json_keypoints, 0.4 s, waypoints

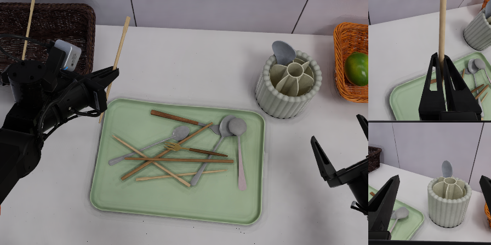R 308 -232 240, 88 46 9, 47 -88 -1, 91. L 418 177 212, 69 -61 -39, -51 -79 34, 5. Camera 71 27 925, 33 2 -94, 5 -100 0
{"right": {"points": [201.8, -287.8, 229.6, 281.7, -183.0, 240.3, 333.5, -281.1, 239.5]}, "left": {"points": [335.0, 250.5, 258.4, 411.4, 167.4, 215.8, 424.1, 187.1, 207.5]}}

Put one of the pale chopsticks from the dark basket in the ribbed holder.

{"right": {"points": [219.2, -250.7, 252.3, 249.7, -129.6, 272.7, 317.5, -172.5, 268.1]}, "left": {"points": [277.0, 178.4, 260.0, 326.9, 69.2, 251.5, 343.8, 79.1, 247.3]}}
